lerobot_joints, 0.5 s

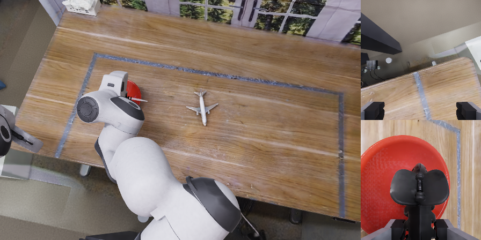R joints 64 51 -21 -86 -22 151 27, 546 292 108, 52 -4 -85, 85 -2 52, 29. L joints 26 -11 15 -150 4 139 -79, 321 527 221, 1 -1 -100, 32 95 0, 74. Camera 166 11 1022, 35 7 -94, 19 -98 0
{"right_j1.pos": 63.9, "right_j2.pos": 51.1, "right_j3.pos": -20.6, "right_j4.pos": -85.8, "right_j5.pos": -21.7, "right_j6.pos": 151.0, "right_j7.pos": 27.4, "right_grip.pos": 37, "left_j1.pos": 25.9, "left_j2.pos": -11.3, "left_j3.pos": 15.3, "left_j4.pos": -149.7, "left_j5.pos": 3.9, "left_j6.pos": 138.8, "left_j7.pos": -78.5, "left_grip.pos": 95}

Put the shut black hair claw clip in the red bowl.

{"right_j1.pos": 64.3, "right_j2.pos": 55.3, "right_j3.pos": -21.8, "right_j4.pos": -81.9, "right_j5.pos": -22.1, "right_j6.pos": 150.3, "right_j7.pos": 29.7, "right_grip.pos": 29, "left_j1.pos": 26.0, "left_j2.pos": -9.5, "left_j3.pos": 15.8, "left_j4.pos": -147.9, "left_j5.pos": 3.6, "left_j6.pos": 138.6, "left_j7.pos": -76.4, "left_grip.pos": 95}
